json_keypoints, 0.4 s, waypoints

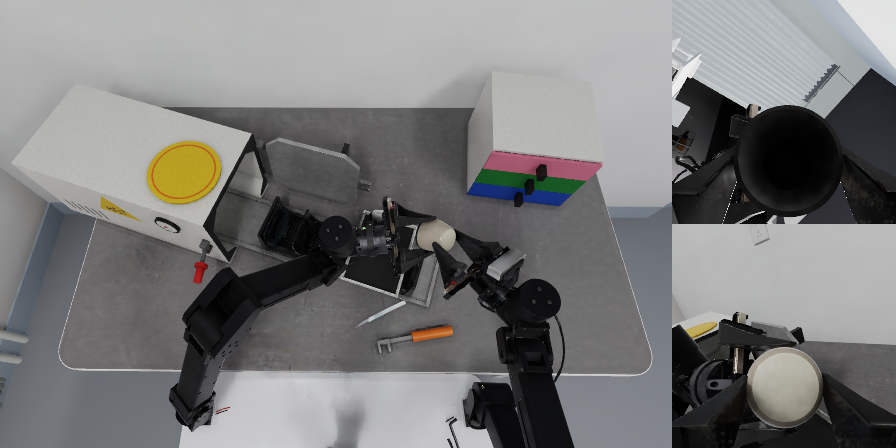R 287 -202 284, 79 61 -4, 58 -77 -26, 51. L 308 -178 267, 2 -98 21, 62 18 77, 64. Camera -3 3 982, 42 0 -91, 0 -100 0
{"right": {"points": [192.4, -275.3, 288.5, 267.0, -175.0, 293.3, 307.9, -229.4, 274.7]}, "left": {"points": [304.9, -60.9, 241.3, 333.5, -170.5, 299.0, 281.9, -185.7, 234.9]}}

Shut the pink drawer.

{"right": {"points": [192.4, -275.3, 288.6, 268.8, -177.4, 292.5, 306.1, -226.9, 275.5]}, "left": {"points": [305.1, -60.9, 241.5, 341.1, -168.4, 308.1, 274.6, -187.8, 225.6]}}
